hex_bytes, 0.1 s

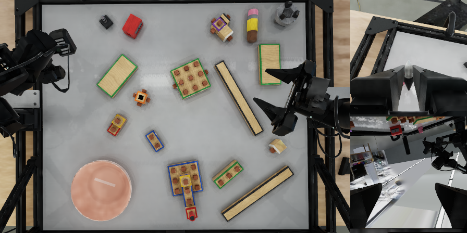R 212 543 78, -90 15 42, -44 -24 -86, 80. L -367 610 227, -16 67 72, 97 -2 23, 10. Camera 716, -1 100 1, 100 1 0

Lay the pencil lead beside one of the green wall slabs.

8008008008008008000007FA7FC81C78C841878FFF
